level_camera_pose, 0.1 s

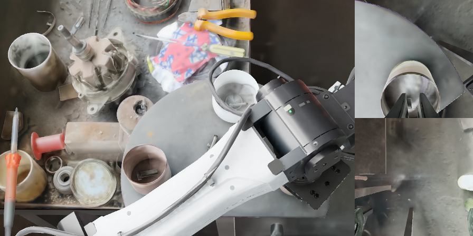R 278 599 265, 1 89 47, 100 1 -5, 98. L 91 665 209, 10 98 15, 72 3 -70, 13. Camera 905, -10 91 41, 99 11 0
R569650316501589547600501495098 L523666302510598515572503430013

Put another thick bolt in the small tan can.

R569650316501588547600501495098 L515653305520594527580500441012
